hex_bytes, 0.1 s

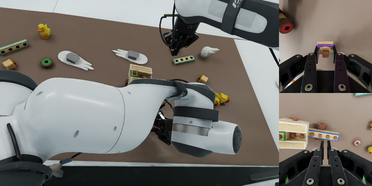R 215 480 499, 1 100 -2, 97 -1 24, 9. L 159 676 273, -46 80 38, 48 59 -66, 31. Camera 714, 14 84 53, 99 -16 0

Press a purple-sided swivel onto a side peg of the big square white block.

7F46E88947FE80D78AFB18377A482987B8F45E7FFF
